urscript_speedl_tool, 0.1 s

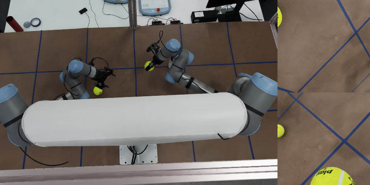R 54 1385 683, -43 90 -1, 62 30 73, 68. L -206 1363 568, 59 81 3, 54 -42 73, 87. Camera 1587, -1 94 33, 100 2 0

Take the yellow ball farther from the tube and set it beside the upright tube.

speedl(in_tool([0.034, 0.156, 0.177, -0.60, -0.62, -0.03]), a=5) # right
rq_move(173) # right
speedl(in_tool([0.140, -0.148, 0.100, 0.65, 0.66, 0.01]), a=5) # left
rq_move(0) # left
